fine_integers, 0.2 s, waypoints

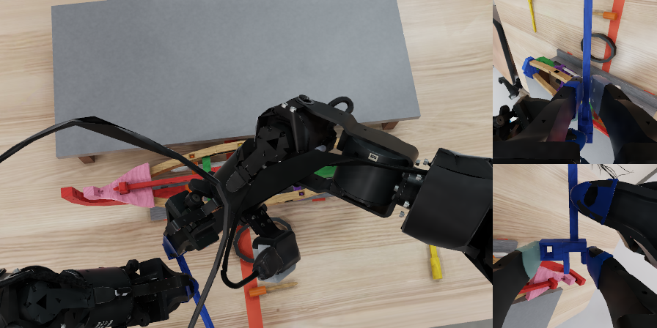R 222 74 174, -34 61 -71, -37 61 70, 40. L 173 74 168, 6 -67 -74, -3 74 -67, 5. Camera 130 14 824, 26 -3 -97, -12 -99 0
22190,7381,17434,7304,-26493,-10968,4012,17290,7361,16792,-677,28924,-11083,544

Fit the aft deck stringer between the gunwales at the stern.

22227,7314,17429,7158,-26486,-11028,5290,17134,7260,16744,-810,28930,-11142,0
